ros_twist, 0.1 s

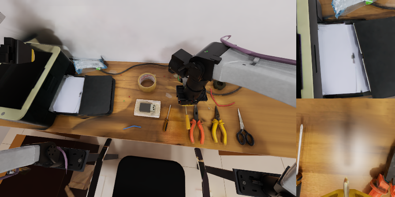R 263 -104 91, -7 1 -100, 10 -99 -2, 2. L 277 443 319, 48 1 -87, -2 -100 -3, 94. Camera 54 4 559, 42 10 -90, 11 -99 -6

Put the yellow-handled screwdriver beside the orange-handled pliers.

right_twist: {linear: {x: -0.003, y: 0.004, z: -0.063}, angular: {x: 0.02, y: 0.01, z: -0.03}}
right_gripper: {position: 0.000}
left_twist: {linear: {x: 0.000, y: 0.000, z: 0.000}, angular: {x: 0.00, y: 0.00, z: 0.00}}
left_gripper: {position: 0.094}
